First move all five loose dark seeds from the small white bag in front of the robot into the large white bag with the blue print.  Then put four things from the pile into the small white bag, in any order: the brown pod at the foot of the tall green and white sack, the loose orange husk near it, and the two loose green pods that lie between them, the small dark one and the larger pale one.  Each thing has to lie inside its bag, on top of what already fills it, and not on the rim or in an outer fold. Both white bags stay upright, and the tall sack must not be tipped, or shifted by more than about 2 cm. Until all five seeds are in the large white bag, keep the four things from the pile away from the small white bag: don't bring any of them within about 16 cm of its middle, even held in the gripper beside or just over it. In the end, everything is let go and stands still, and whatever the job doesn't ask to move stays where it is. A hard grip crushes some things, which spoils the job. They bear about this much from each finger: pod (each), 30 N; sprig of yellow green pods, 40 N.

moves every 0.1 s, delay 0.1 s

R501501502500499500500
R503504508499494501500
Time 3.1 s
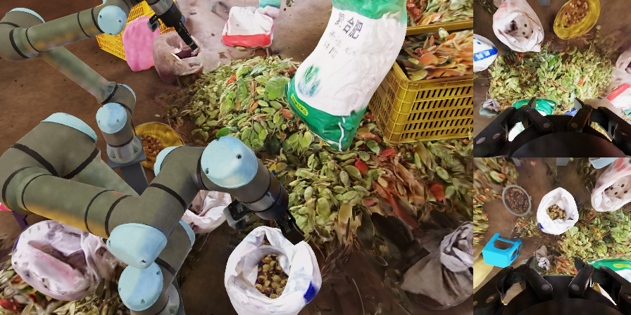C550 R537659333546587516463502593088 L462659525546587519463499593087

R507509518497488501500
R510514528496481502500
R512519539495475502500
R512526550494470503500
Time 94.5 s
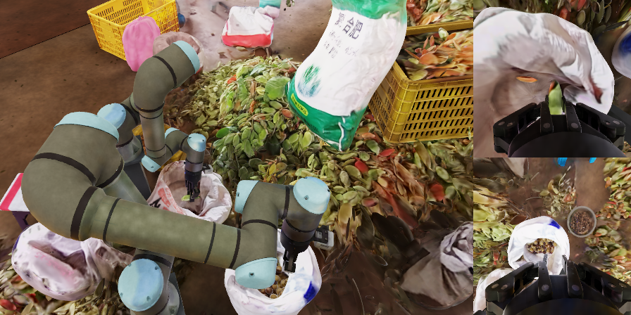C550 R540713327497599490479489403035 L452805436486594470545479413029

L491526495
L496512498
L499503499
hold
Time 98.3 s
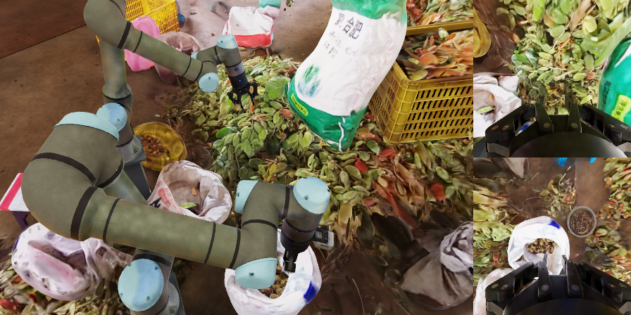C550 R540713327497599490479489403035 L520729519533594489590472533049

L523480527500486499500
L510492512500494500500
hold
hold
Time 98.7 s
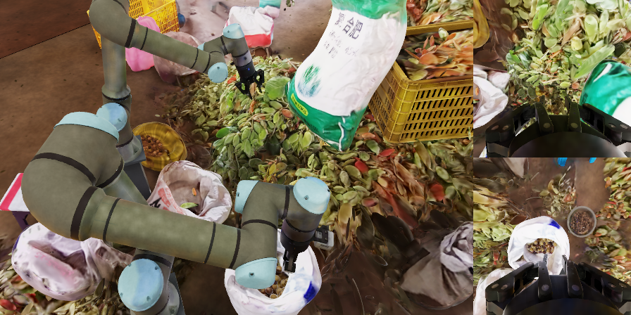C550 R540713327497599490479489403035 L527723528535593494584471546049

hold
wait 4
L508506506500499500500
L529521522501495500500
L553542543501491499500
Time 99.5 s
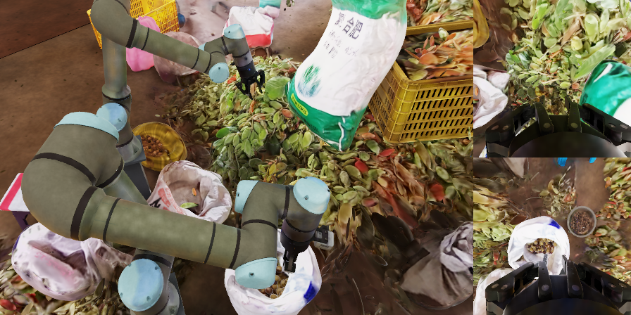C550 R540713327497599490479489403035 L529724529535593495583471547049

L565559557500488499500
L557564557500489499500
L538550542500492500500
L517525520500496500500
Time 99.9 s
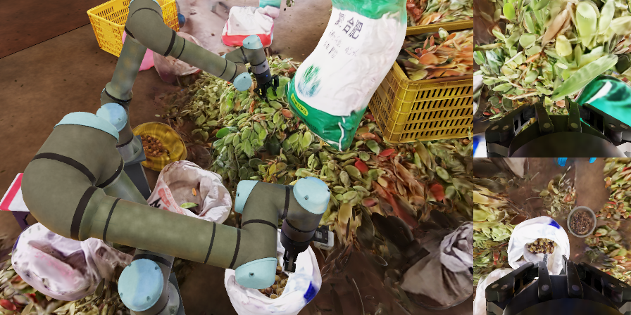C550 R540713327497599490479489403035 L550744547536593500576470557049

L505506505
hold
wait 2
L504509500
L511527500
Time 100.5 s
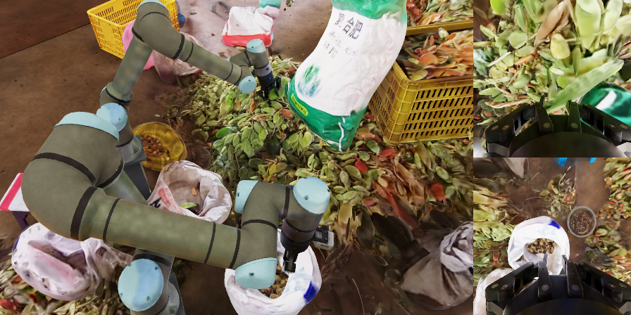C550 R540713327497599490479489403035 L553748551536593501575470559049

L513535500
L509524499
L503507499
hold
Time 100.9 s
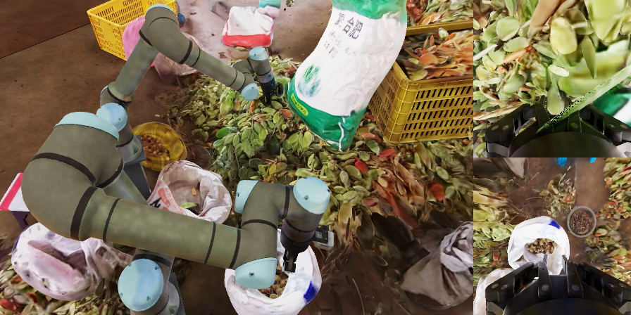C550 R540713327497599490479489403035 L556757551537593500575470559049

hold
hold
L500501499500500500490
L500501500500500500490
L500501500500500500491
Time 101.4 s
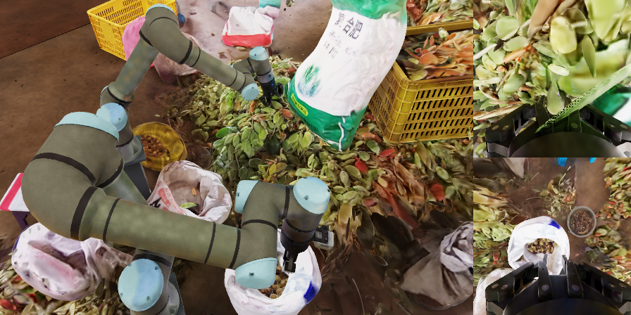C550 R540713327497599490479489403035 L556757551537593500575470559044

hold
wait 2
L500500500500500500495
L500500500500500500495
L500500500500500500495
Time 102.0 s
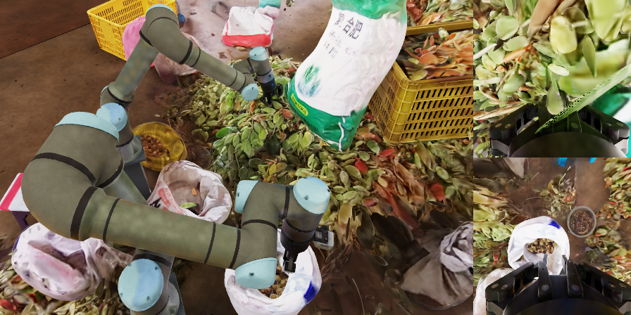C550 R540713327497599490479489403035 L556757551537593501575470559037

hold
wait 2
L496487500
L493474500
L487457495500503500500
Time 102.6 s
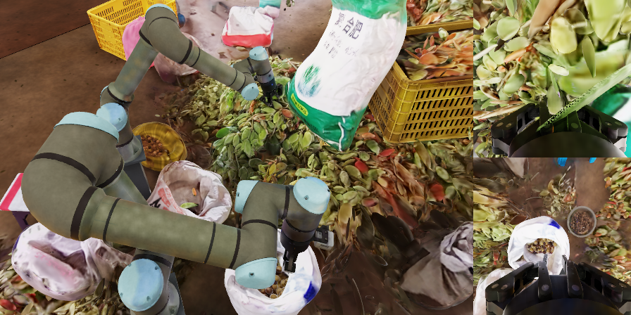C550 R540713327497599490479489403035 L555755551536593500575471559035

L483450491500505500500
L472452478500512501500
L464458469500516501500
L458463462500520501500
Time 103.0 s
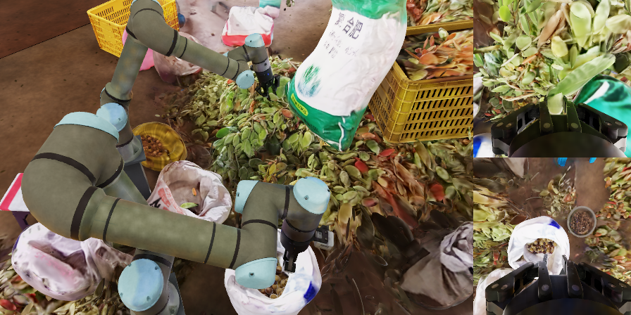C550 R540713327497599490479489403035 L548739546535594497581472552035

L458462462499519501500
L458462462499519501500
L457462462499519501500
L473476476500513500500
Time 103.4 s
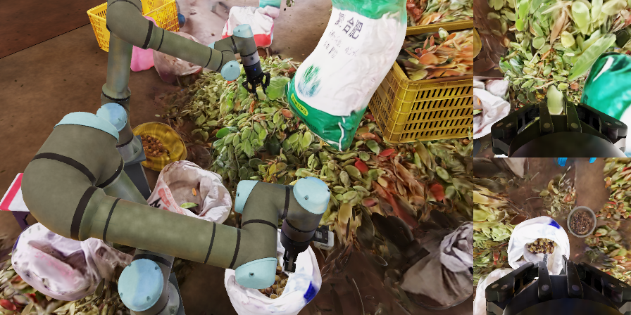C550 R540713327497599490479489403035 L532727532531594487591474531035

L489489490500506500500
hold
hold
hold
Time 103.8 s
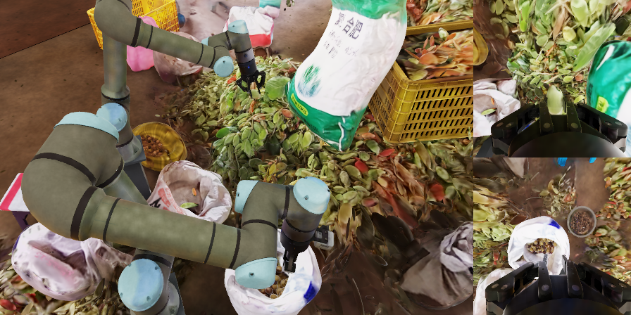C550 R540713327497599490479489403035 L527722527529594485594475524035

L501498501
hold
hold
hold
hold
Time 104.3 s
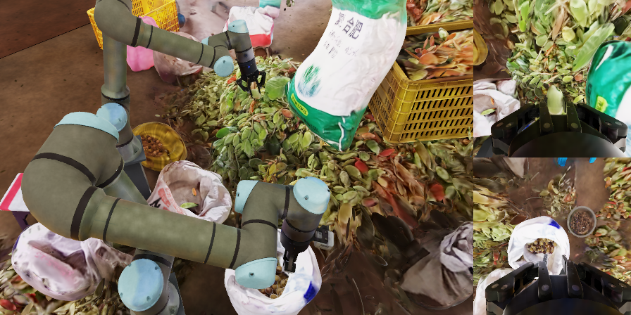C550 R540713327497599490479489403035 L527722527530594485594474524035

L498507492500502500500
L494525471500510501500
L485550440500521503500
L472572413501532504500
L452587395500540505500
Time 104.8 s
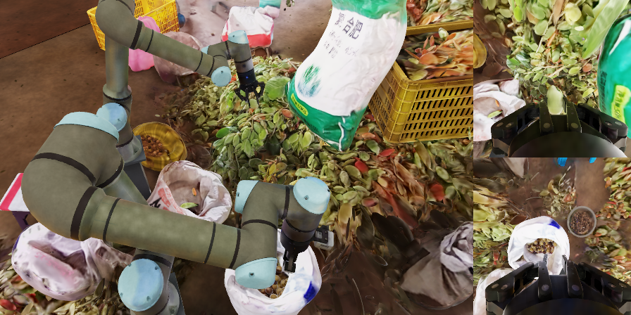C550 R540713327497599490479489403035 L524733514525595481597476508035

L430592388500546505500
L448559428499530504500
L436555434499532503500
L418556436498536503500
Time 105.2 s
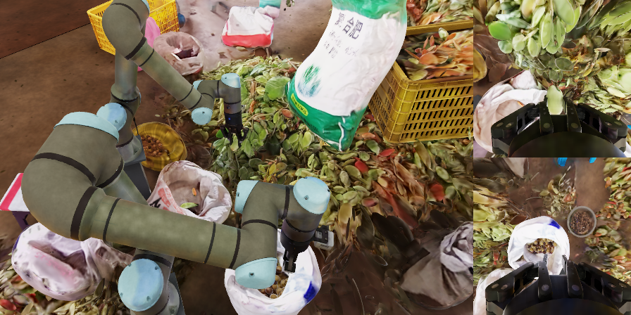C550 R540713327497599490479489403035 L504761481509596472591481463035

L425550444499532503500
L425538459498529503500
L418534466498530503500
L394539464497538505500
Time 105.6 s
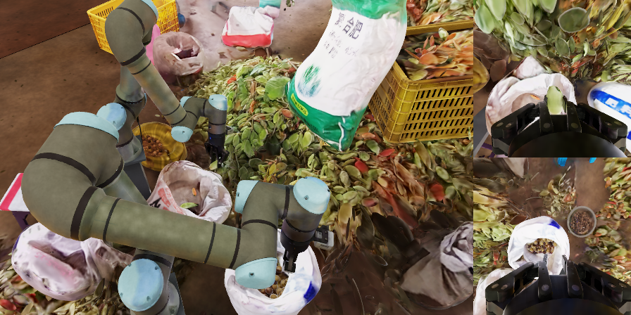C550 R540713327497599490479489403035 L477777462493595470570483431035

L418525480498529503500
L448513491498518502500
L476505497499508501500
L494501499
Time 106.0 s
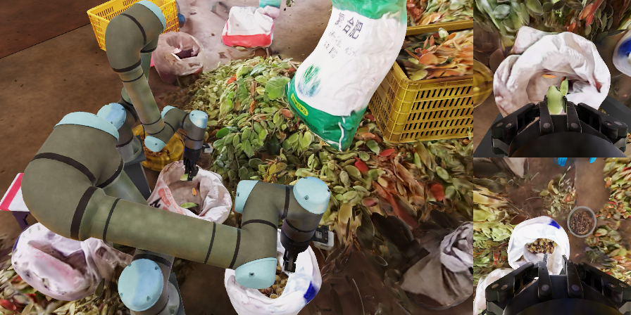C550 R540713327497599490479489403035 L449786455480594472544483412035

hold
hold
hold
L500503498
L501512495
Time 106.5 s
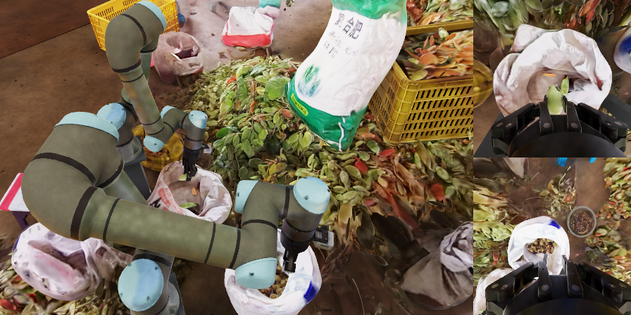C550 R540713327497599490479489403035 L449786455479594472543483411035

L500524490
L498536486
L495543485
L491546486
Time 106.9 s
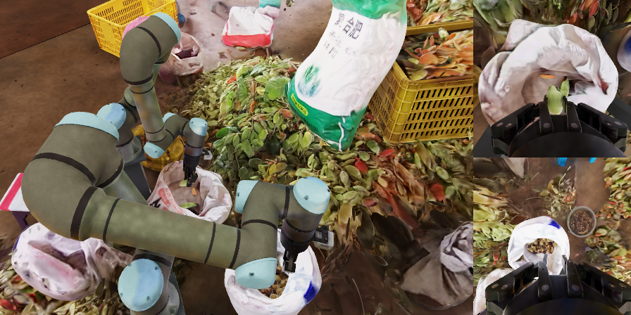C550 R540713327497599490479489403035 L448795451479594472543483411035

L488544488
L485539491
L486531494
L490520497
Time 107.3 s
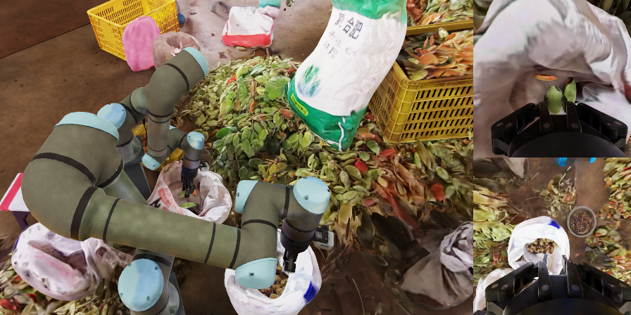C550 R540713327497599490479489403035 L444811447479594472543483411035

L495509499
L499502500
hold
hold
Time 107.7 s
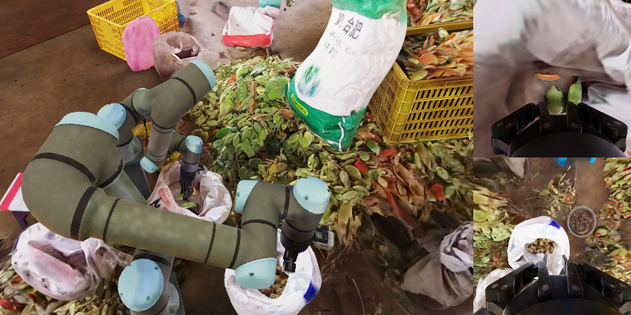C550 R540713327497599490479489403035 L442814446479594472543483411035

hold
L500499499500500500508
L500499499500500500508
L500498500500500500508
hold
L504482506
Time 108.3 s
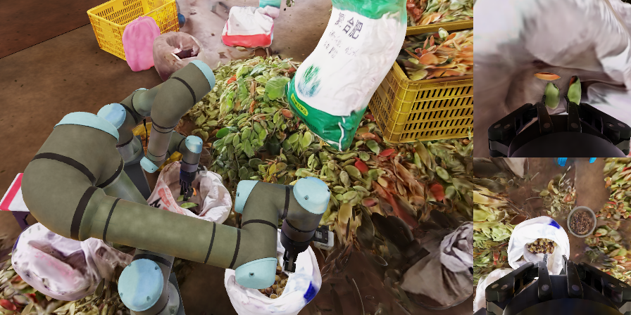C550 R540713327497599490479489403035 L442814446479594472543483411043

L507467511
L513449517
L515446519
L520452521499496499508
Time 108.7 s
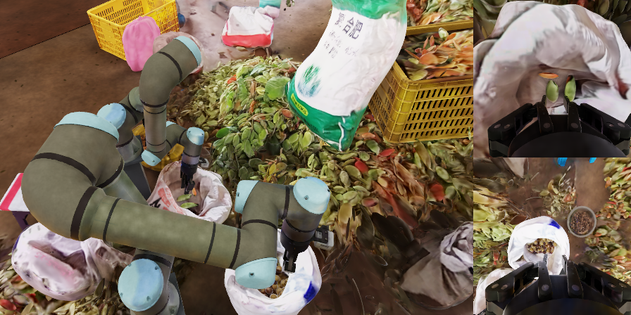C550 R540713327497599490479489403035 L445802450479594472543483411043

L522462521498492499508
L528470525496485499508
L534469529495482499500
L539468533494479498500
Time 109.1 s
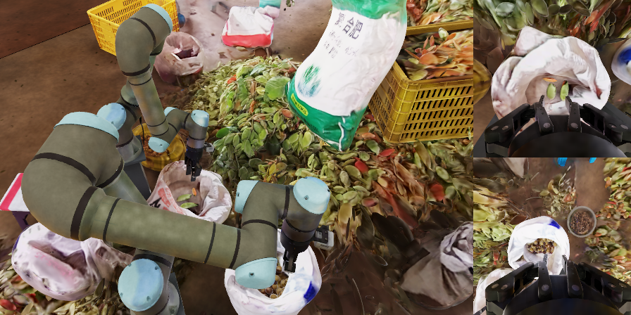C550 R540713327497599490479489403035 L454788459483593467553480418051

L540467535494479498500
L540466535494479499500
L540466536494479499500
L540466535494479499500
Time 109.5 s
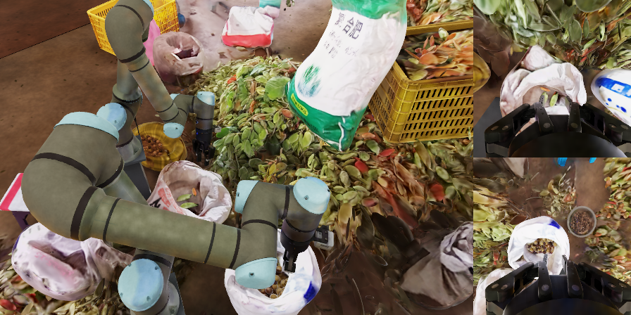C550 R540713327497599490479489403035 L468776471495590457572473436051

L540467536494479498500
L541467535494479499500
L540467536494479499500
L540466536494479499500
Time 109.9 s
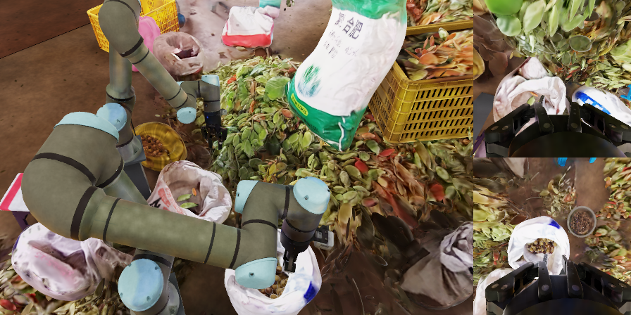C550 R540713327497599490479489403035 L483764484509586450586468460051

L540466536494479499500
L541466536494479499500
L541467536494478499500
L540468536494479499500
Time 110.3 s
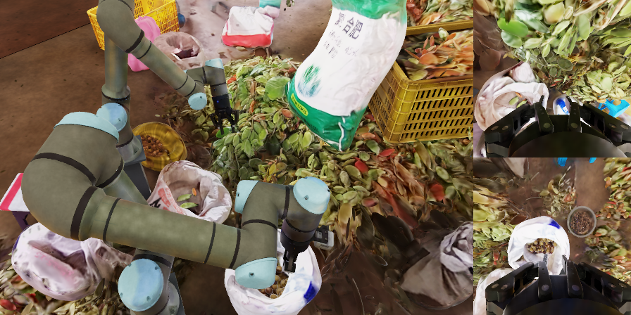C550 R540713327497599490479489403035 L498751497523582448593465486051

L539468536494479499500
L540467536494479499500
L540467536494478499500
L540467536494479499500
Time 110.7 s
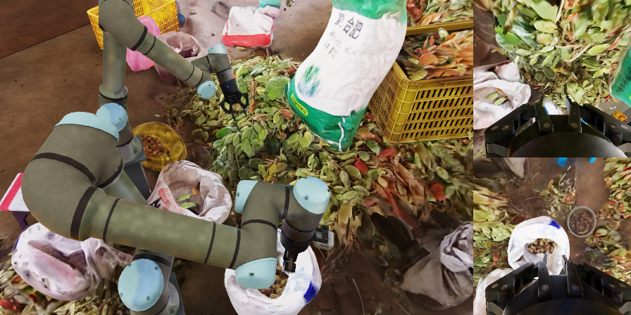C550 R540713327497599490479489403035 L513739510538578450592464514051

L540468537494479499500
L540468537494479499500
L540468537494479499500
L525480524497487499500
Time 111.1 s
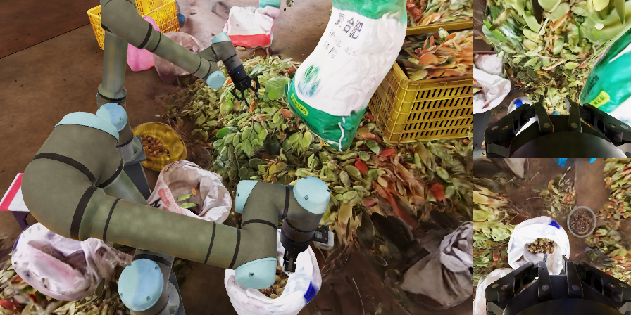C550 R540713327497599490479489403035 L527727523552574457584465541051

L510492511499494500500
hold
hold
hold
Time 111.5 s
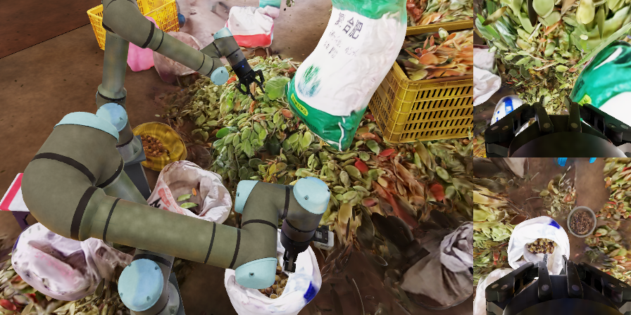C550 R540713327497599490479489403035 L532724527556573460580465548051

hold
L503502501500499500500
L510508504500495501500
L521517508499490501500
L531526512498484502500
L538533515497480502500
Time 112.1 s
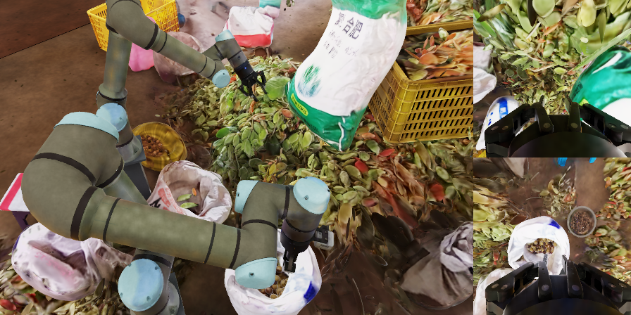C550 R540713327497599490479489403035 L536727529558573464577466555051

L542537516496477501500
L543538516495475499500
L542538514493474498500
L538535513492475497500
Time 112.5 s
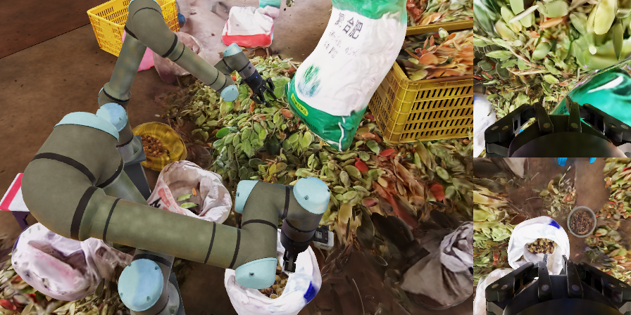C550 R540713327497599490479489403035 L551740534566572478557470576051

L533532511492477496500
L527527509493480495500
L520522505494484496500
L512514503496490497500
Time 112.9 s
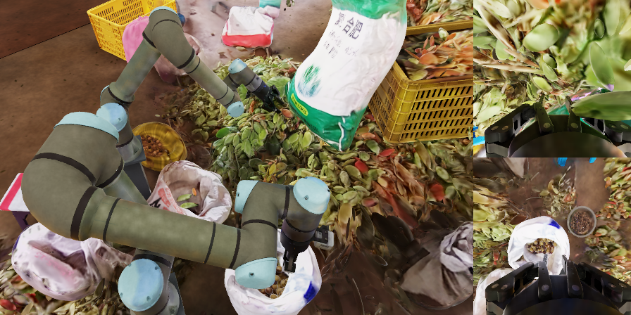C550 R540713327497599490479489403035 L562751538574567492532476592051

L505507501498496499500
L502502501
hold
hold
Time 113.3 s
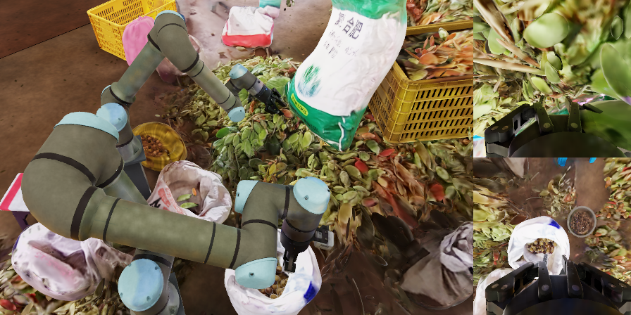C550 R540713327497599490479489403035 L565753538575565494526478594051

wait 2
L509508500
L525522499
L531528498
L520519498
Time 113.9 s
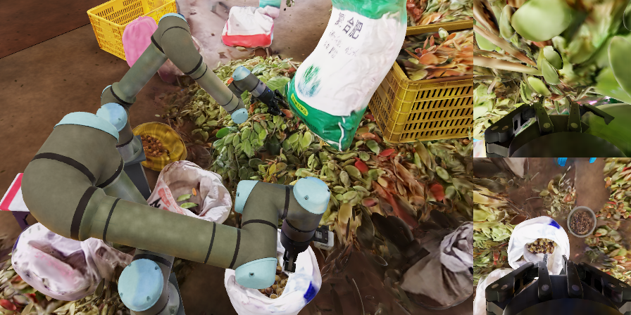C550 R540713327497599490479489403035 L570757539576565494526478594051

L506507499
hold
hold
hold
L500500499500500500490
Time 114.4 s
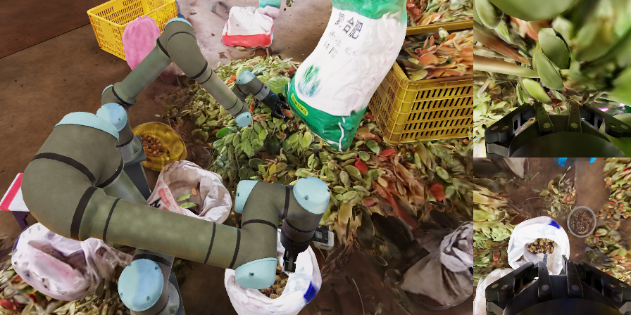C550 R540713327497599490479489403035 L573761538575565494526478594051

L500500499500500500490
L500500499500500500491
hold
hold
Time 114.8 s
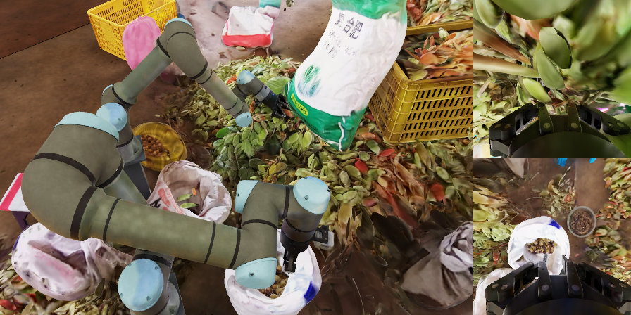C550 R540713327497599490479489403035 L573761538575565494526478594041

hold
L500500500500500500495
L500500500500500500495
L500500500500500500495
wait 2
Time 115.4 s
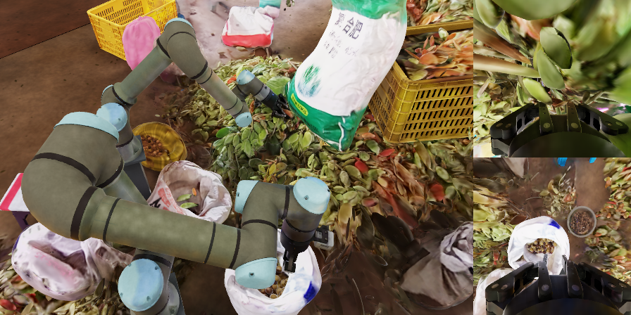C550 R540713327497599490479489403035 L573761538575565494526478594037

hold
L490491501
L480482502
L465469501500501500500
L458462500501503500500
L452459492502510502500
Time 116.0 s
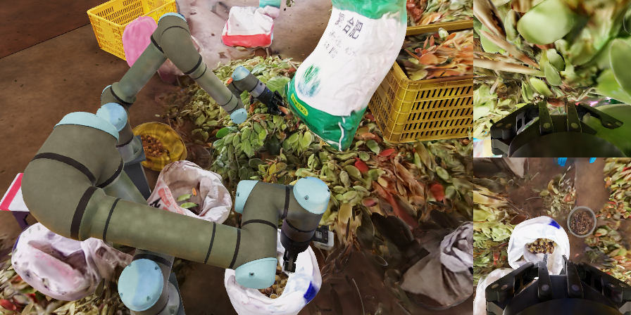C550 R540713327497599490479489403035 L565754538575566494527478594037

L452459487503516503500
L451459482503520504500
L450458482503519504500
L450458481503519504500
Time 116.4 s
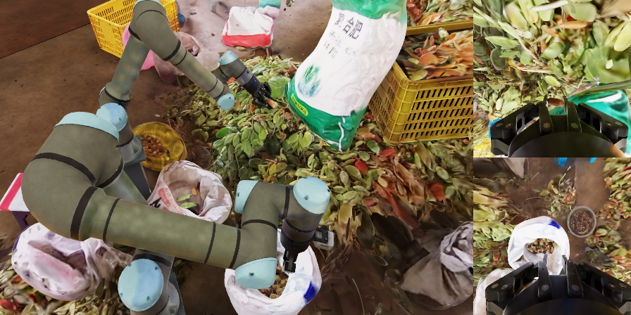C550 R540713327497599490479489403035 L547740533570569481546477586037

L450458481503519504500
L468473489502513503500
L486487496501505501500
hold
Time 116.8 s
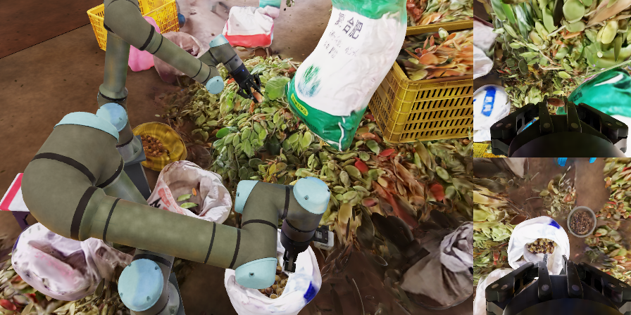C550 R540713327497599490479489403035 L532728527561573470563477574037

hold
hold
hold
L500503498501502500500
L499510489502505502500
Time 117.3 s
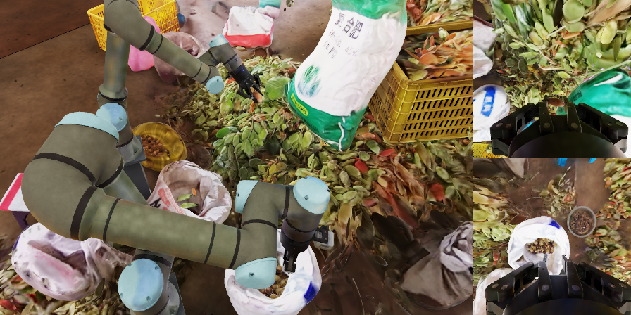C550 R540713327497599490479489403035 L532727527562573470563477574037

L497520476504510504500
L493531463506515507500
L489540452508521508500
L483547443510526509500
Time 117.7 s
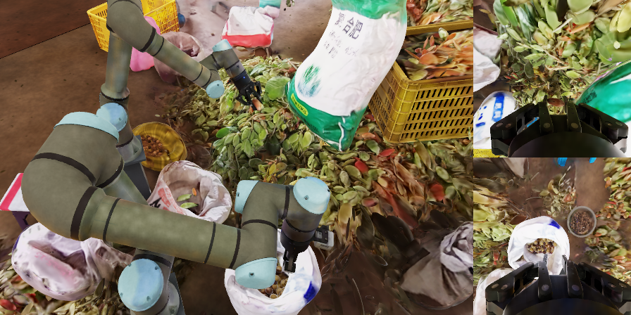C550 R540713327497599490479489403035 L530737516551579466576477561037

L477552436510530510500
L468556433511534511500
L459557431511538512500
L450556432510542512500
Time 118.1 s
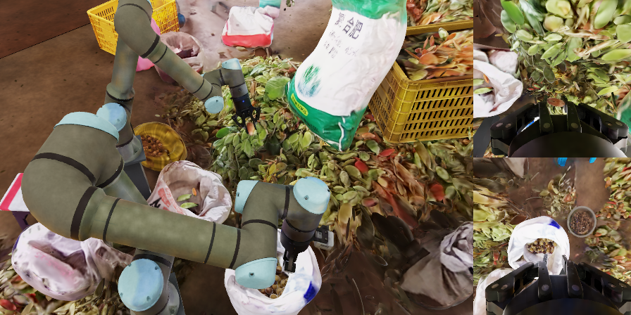C550 R540713327497599490479489403035 L521754495528588462594482528037

L443553436509544513500
L436549442508545513500
L431544449507545513500
L429539457505545513500
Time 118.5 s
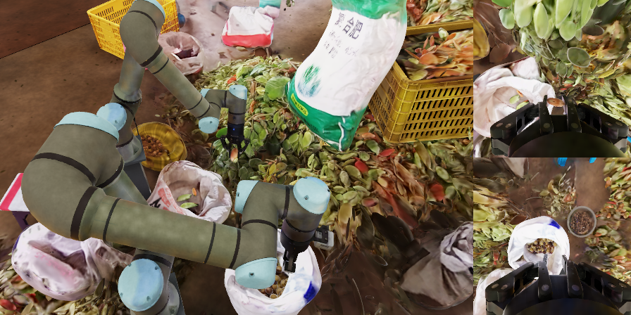C550 R540713327497599490479489403035 L500773472492594467596498472037

L430532466503544513500
L432526475502542514500
L436520483501539514500
L443515489500534513500
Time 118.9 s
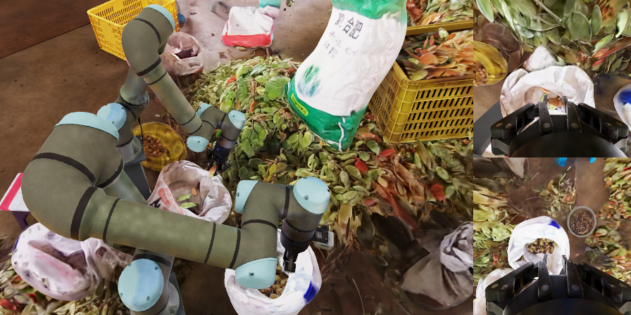C550 R540713327497599490479489403035 L474784460462591483566514426037

L451510494499529511500
L460507497499524509500
L471504499500518507500
L482502500500511505500
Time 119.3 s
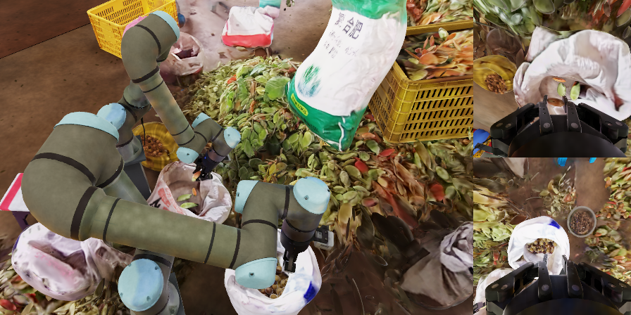C550 R540713327497599490479489403035 L457788458447585499533520408037

L493501501500505503500
L498501501
hold
hold
